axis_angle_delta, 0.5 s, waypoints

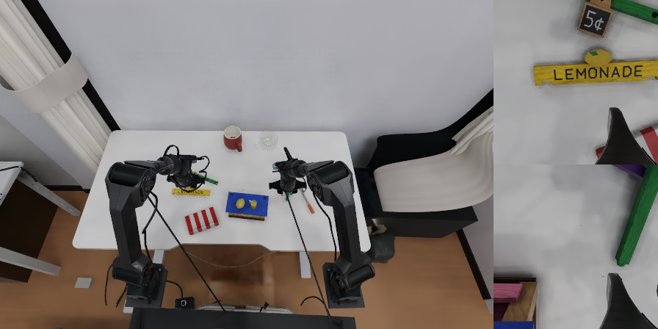R 356 -172 70, 6 -7 -100, 0 -100 7, 30. L 367 226 110, 16 -2 -99, -6 -100 1, 29. Camera -135 -16 1090, 52 1 -85, 1 -100 -1

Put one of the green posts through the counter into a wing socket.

right position: 0.9 -1.3 -1.7; rotation: 0.18 -0.10 -0.98 14.2; gripper: 3.0
left position: 0.0 0.0 0.0; gripper: 3.0
